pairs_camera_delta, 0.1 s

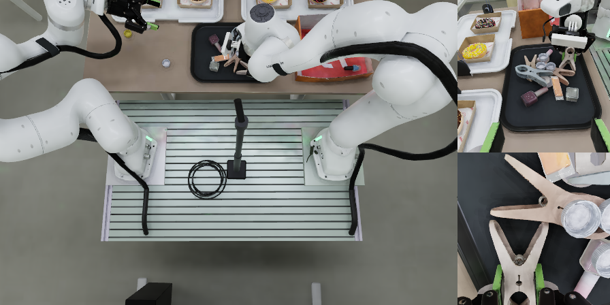R 94 -322 1187, 1 22 98, 28 -94 21, 32. L -232 -457 1019, 90 11 42, -2 98 -22, 88. Camera 1108, -1 -22 -98

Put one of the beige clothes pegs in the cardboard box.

R: position x=+2 y=-3 z=-19 rotation rx=-0.1 ry=+0.0 rz=+0.0 grip=-32
